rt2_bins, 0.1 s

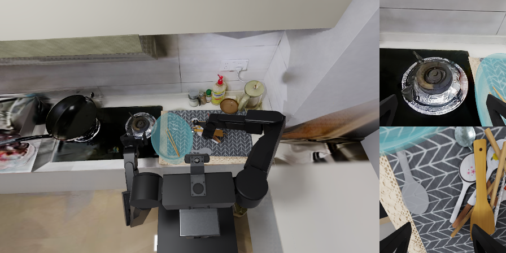R 415 -86 136, 2 12 -99, 94 -34 -2, 65. L 401 347 199, 93 1 -37, 2 -100 3, 100. Camera -171 23 1298, 48 0 -88, -3 -100 -2

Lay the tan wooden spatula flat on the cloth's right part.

0 130 122 127 130 128 136 86 128 128 128 128 128 128 2
